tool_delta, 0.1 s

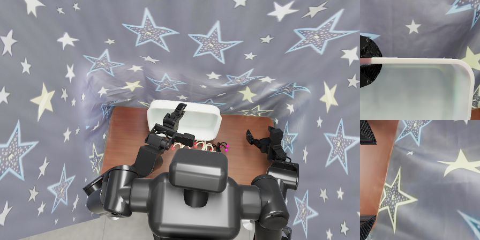R 416 1195 344, -14 58 80, 99 0 17, 105. L 22 1029 400, 42 44 79, -5 88 -47, 6. Camera 1396, 1 95 31, 100 -1 0

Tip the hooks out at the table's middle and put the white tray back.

L472498491485498492494
